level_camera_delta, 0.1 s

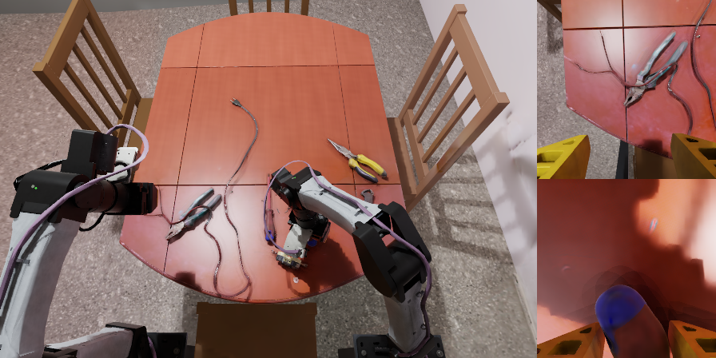R 99 852 296, 20 97 -10, -87 23 43, 40. L -298 611 294, 1 92 40, 100 0 -1, 52. Camera 876, -2 88 48, 100 3 0

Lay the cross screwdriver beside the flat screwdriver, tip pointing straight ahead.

R496501498499499502521 L500500500500500500501
